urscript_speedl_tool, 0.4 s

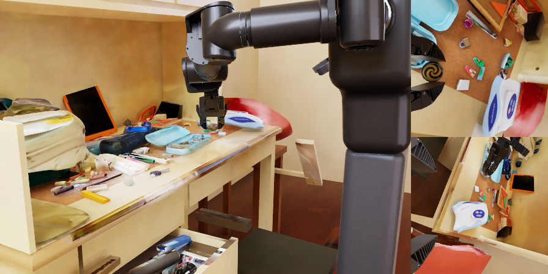R 404 126 1579, -81 57 9, 11 0 99, 94. L 24 295 1449, 3 69 73, 100 -2 -2, 34. Camera 528, 0 23 97, 100 0 0

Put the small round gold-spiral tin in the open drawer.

speedl(in_tool([0.000, 0.000, 0.000, 0.00, 0.00, 0.00]), a=5) # right
rq_move(0) # right
speedl(in_tool([-0.097, -0.042, -0.205, -0.07, -0.09, -0.09]), a=5) # left
rq_move(255) # left
